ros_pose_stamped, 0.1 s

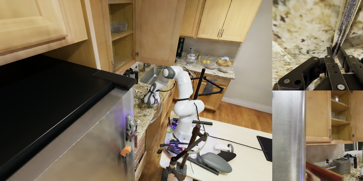R 495 -363 21, 51 -29 -81, 49 87 0, 13. Camera 125 901 1083, 28 -77 -57, -94 -34 0
pose: {position: {x: 0.4951, y: -0.3628, z: 0.0211}, orientation: {x: 0.243, y: 0.919, z: -0.080, w: 0.299}}
gripper: {position: 0.0135}

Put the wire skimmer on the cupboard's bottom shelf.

pose: {position: {x: 0.4934, y: -0.3613, z: 0.0646}, orientation: {x: 0.246, y: 0.919, z: -0.079, w: 0.297}}
gripper: {position: 0.0004}
